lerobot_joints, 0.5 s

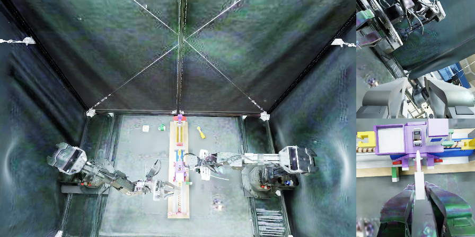R joints -8 -11 36 8 34 -13, 32 -93 151, -2 48 -88, 100 1 -2, 11. L joints -21 -3 43 -31 -46 -36, -96 -2 255, 1 -100 1, -50 0 86, 26. Camera -208 17 1216, 45 -1 -89, 2 -100 2
{"right_j1.pos": -8.0, "right_j2.pos": -11.1, "right_j3.pos": 35.8, "right_j4.pos": 8.2, "right_j5.pos": 33.8, "right_j6.pos": -12.7, "right_grip.pos": 17, "left_j1.pos": -20.9, "left_j2.pos": -3.1, "left_j3.pos": 43.3, "left_j4.pos": -31.2, "left_j5.pos": -46.2, "left_j6.pos": -36.1, "left_grip.pos": 43}

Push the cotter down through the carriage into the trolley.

{"right_j1.pos": -8.2, "right_j2.pos": -10.5, "right_j3.pos": 36.6, "right_j4.pos": 9.1, "right_j5.pos": 33.5, "right_j6.pos": -13.5, "right_grip.pos": 0, "left_j1.pos": -20.9, "left_j2.pos": -3.1, "left_j3.pos": 43.3, "left_j4.pos": -31.2, "left_j5.pos": -46.2, "left_j6.pos": -36.1, "left_grip.pos": 45}
